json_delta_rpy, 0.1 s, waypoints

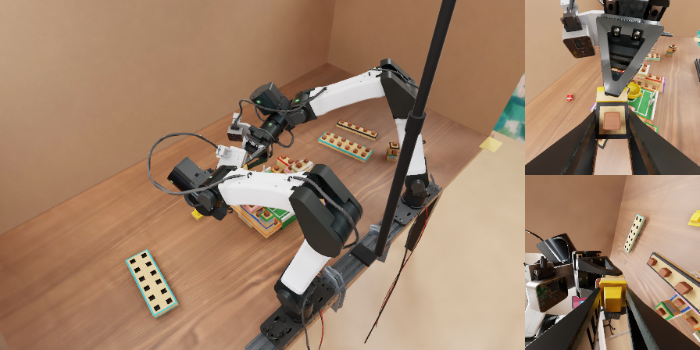R 315 146 233, -15 93 -32, 21 -29 -93, 31. L 304 176 220, 43 -79 -43, -89 -45 -7, 31. Camera -251 601 912, 52 -48 -70, -68 -73 0

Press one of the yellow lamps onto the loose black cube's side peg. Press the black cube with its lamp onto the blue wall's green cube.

{"right": {"position": {"x": -25.0, "y": 11.1, "z": -12.7}, "rotation": {"roll": -2.1, "pitch": 2.7, "yaw": 2.6}, "grip": 0.19}, "left": {"position": {"x": -0.2, "y": -16.1, "z": 27.7}, "rotation": {"roll": -4.4, "pitch": -5.4, "yaw": -4.8}, "grip": 0.20}}
